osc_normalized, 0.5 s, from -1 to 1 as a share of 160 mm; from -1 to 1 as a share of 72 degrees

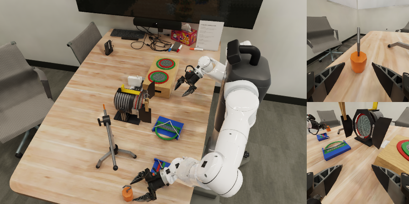R 283 -217 99, 54 62 -57, 73 -68 -6, 82. L 373 466 50, 79 44 -42, 48 -88 -1, 74. Camera 182 810 1042, 19 -67 -71, -96 -27 0

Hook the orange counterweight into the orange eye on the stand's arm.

[0.000, 0.000, 0.000, 0.000, 0.000, 0.000, -1.00, 0.178, 0.096, -0.097, 0.002, 0.001, 0.000, -0.84]
